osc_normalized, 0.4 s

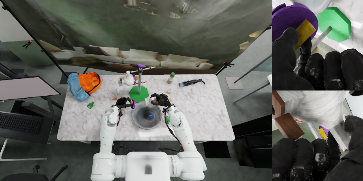R 443 -71 314, -2 95 -32, -98 -8 -16, 20, tips -20 -149 180, -16 -169 173, -14 -128 91, -2 -131 77, 6 -133 70. L 455 88 207, -1 -94 -33, 91 13 -40, 10, tips -24 154 192, -10 158 185, -29 126 96, -17 127 82, -2 122 75. Camera 47 55 1313, 43 -1 -90, -1 -100 0

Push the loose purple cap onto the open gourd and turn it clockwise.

[0.001, -0.002, 0.001, -0.001, -0.003, -0.002, 1.00, 0.000, 0.000, 0.000, 0.000, 0.000, 0.000, 0.000, 0.000, 0.000, 0.000, 0.000, 0.000, 0.000, 0.000, 0.000, -0.018, -0.357, 0.210, -0.483, 0.121, 0.166, 1.00, 0.000, 0.000, 0.000, 0.000, 0.000, 0.000, 0.000, 0.000, 0.000, 0.000, 0.000, 0.000, 0.000, 0.000, 0.000]
